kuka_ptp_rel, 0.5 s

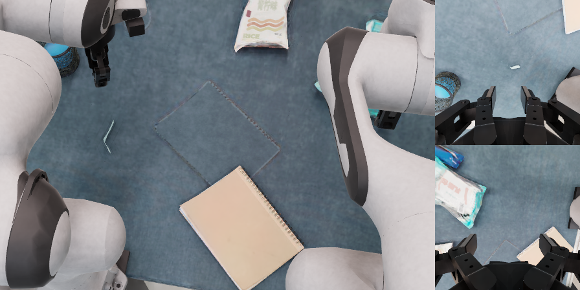R joints 1 -42 1 -154 0 112 44, 324 -238 310, 0 -1 -100, -100 -5 0, 85. L joints 6 -27 -6 -153 0 116 19, 330 257 231, -18 4 -98, -88 -45 14, 36. Camera -195 -54 1358, 35 6 -94, 17 -99 0

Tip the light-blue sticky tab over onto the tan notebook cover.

L: PTP_REL {A1 3.22, A2 12.72, A3 -4.10, A4 2.85, A5 2.26, A6 2.40, A7 -20.40}
